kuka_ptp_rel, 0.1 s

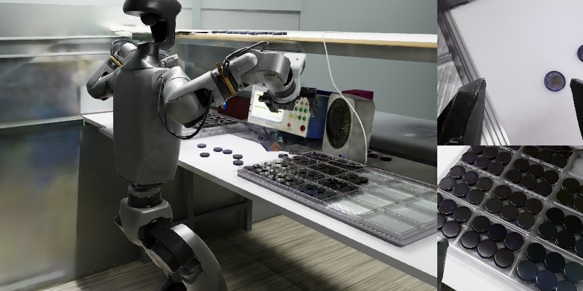R joints 47 -67 -80 -2 44 41 83, 162 -352 208, 70 37 -61, 46 -89 -2, 82. L joints 16 79 65 -26 -65 81 -42, 237 257 177, 68 -38 -63, -46 -89 4, 46. Camera -549 -1061 390, 56 79 -25, 81 -58 0

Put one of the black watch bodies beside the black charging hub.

L: PTP_REL {A1 0.08, A2 0.26, A3 -7.96, A4 -1.07, A5 0.25, A6 -6.15, A7 2.71}
L: GRIP(44.8)
